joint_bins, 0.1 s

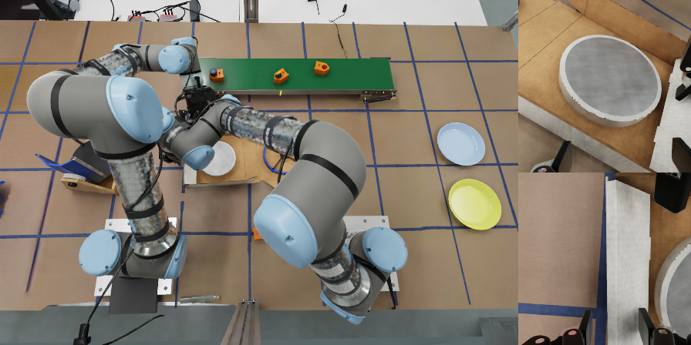R joints 141 -57 91 -127 -90 46, 323 224 40, 0 0 -100, 9 -100 0, 44. L joints -94 -126 -91 -98 80 142, 437 160 45, -72 -15 -68, -47 82 32, 88. Camera -30 -29 987, 31 -1 -95, -1 -100 1

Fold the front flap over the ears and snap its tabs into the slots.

128 128 128 128 128 128 129 128 128 128 128 128 128 255
